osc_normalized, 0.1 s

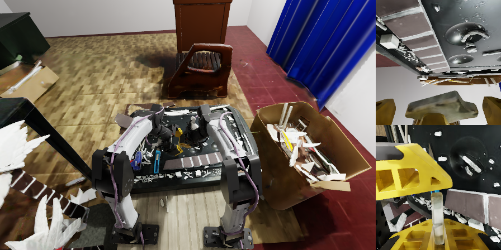R 346 8 125, 0 71 -71, -1 -71 -71, 8. L 350 13 121, -1 -70 -71, 100 0 -2, 79. Camera -58 -45 754, 64 3 -77, 3 -100 -2

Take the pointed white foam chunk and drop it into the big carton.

[0.000, -0.040, 0.022, 0.000, 0.000, 0.000, 0.94, 0.004, 0.033, 0.029, 0.000, 0.000, 0.000, -0.69]
